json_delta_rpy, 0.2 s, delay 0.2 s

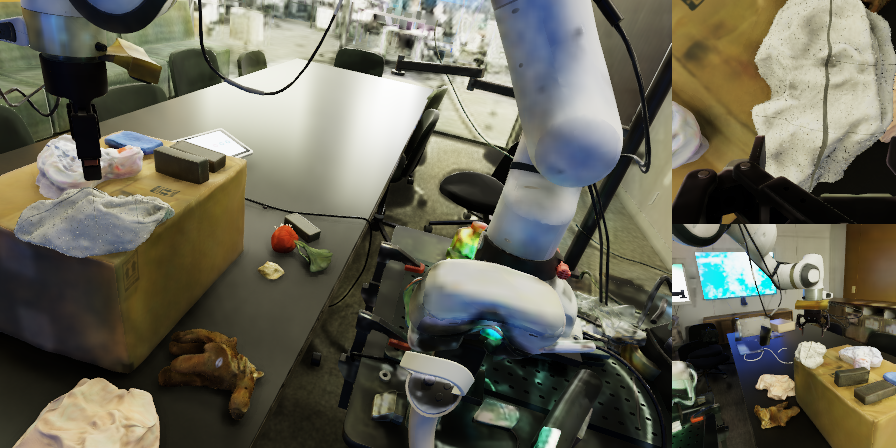R 661 200 379, 0 0 -100, -73 68 0, 88. Camera 177 666 688, 17 -84 -51, -94 -29 16

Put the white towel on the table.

{"arm": {"position": {"x": -2.2, "y": -0.9, "z": -24.5}}}
